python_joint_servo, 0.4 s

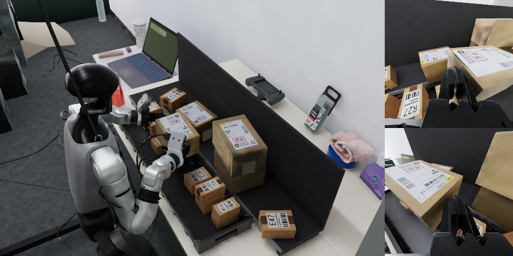R joints -17 -23 6 -51 36 61 -3, 293 -43 149, 80 56 -22, 57 -82 0, 0. L joints -1 42 3 -55 -52 41 19, 284 120 164, 92 -35 -17, -36 -93 0, 0. Camera -117 -874 994, 35 69 -64, 89 -46 -1
right.servo_j([-0.290, -0.409, 0.113, -0.891, 0.632, 1.057, -0.052])
right.gripper.move(0.000)
left.servo_j([-0.018, 0.737, 0.058, -0.951, -0.916, 0.718, 0.337])
left.gripper.move(0.000)

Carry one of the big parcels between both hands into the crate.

right.servo_j([-0.006, -0.457, 0.278, -0.742, 0.386, 0.575, 0.007])
left.servo_j([0.050, 0.606, -0.391, -0.801, -0.489, 0.456, 0.429])
